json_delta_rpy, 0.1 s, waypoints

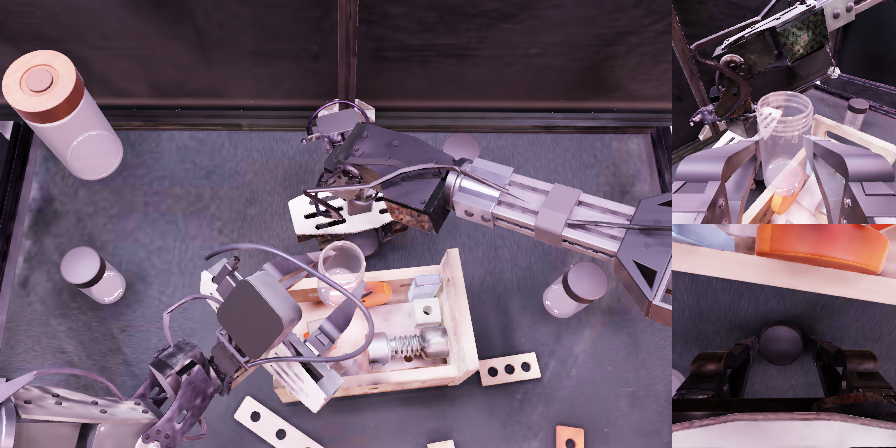R 263 -20 14, -1 -1 -100, -25 97 -1, 52. L 166 3 182, 69 -69 -24, -71 -70 -2, 36. Camera -6 5 752, 36 0 -93, 0 -100 0

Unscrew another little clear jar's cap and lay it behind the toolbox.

{"right": {"position": {"x": 1.5, "y": -2.9, "z": 26.0}, "rotation": {"roll": 0.1, "pitch": -0.5, "yaw": -0.4}, "grip": 1.00}, "left": {"rotation": {"roll": -0.1, "pitch": -0.3, "yaw": 0.1}, "grip": 0.00}}
